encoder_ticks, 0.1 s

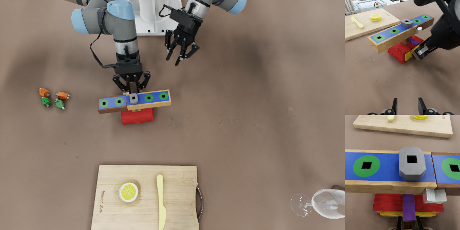R joints 17 -58 92 -71 72 71, 432 -83 29, 51 5 -86, 10 -99 0, 27. L joints -6 -110 -103 -133 -62 -41, 317 64 88, 54 -42 -73, -61 -79 0, 38. Camera 848 10 803, -39 5 -92, 5 100 4
2241,1385,3095,1238,2863,2856,27,1976,797,872,529,1343,1578,38

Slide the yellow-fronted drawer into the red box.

2243,1386,3097,1237,2864,2856,26,1976,797,872,529,1343,1578,37
